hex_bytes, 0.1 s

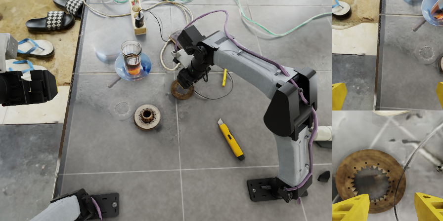R 118 636 381, -10 98 15, 75 -2 66, 47. L -294 379 197, -4 88 48, 99 -1 11, 94. Camera 685, 4 93 36, 100 -4 0

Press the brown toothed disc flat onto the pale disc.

7FC7FF7FD800800800807800800800800800800000
